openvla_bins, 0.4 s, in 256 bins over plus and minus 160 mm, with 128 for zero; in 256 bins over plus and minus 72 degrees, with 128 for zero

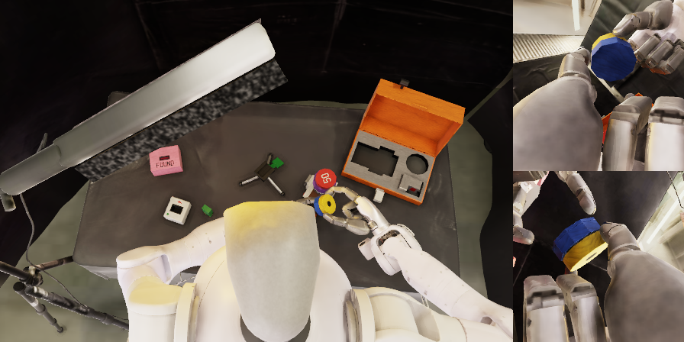R 198 98 1112, -98 -6 20, -15 87 -47, 51, tips -44 -73 200, -41 -136 198, -18 -80 97, 2 -80 89, 20 -86 80. L 156 111 1145, 69 -7 -72, 70 -16 69, 72, tips -50 63 199, -48 149 199, -16 78 99, 5 79 94, 23 83 83. Camera 1272, -1 -34 -94

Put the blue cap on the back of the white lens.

128 128 128 128 128 128 114 128 128 128 128 128 128 128 128 128 128 128 128 128 128 128 138 126 119 128 128 127 199 128 128 128 128 128 128 128 128 128 128 128 128 128 128 128
